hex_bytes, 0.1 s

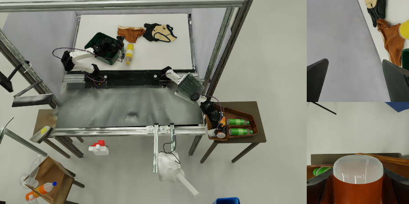R 472 1609 561, 40 54 -74, -80 60 0, 57. L -281 1482 1340, 77 33 54, -33 94 -10, 91. Camera 1722, -1 89 46, 100 2 0

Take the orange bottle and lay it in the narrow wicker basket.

79F8408177BB7CC7C97D7800800800800800800000
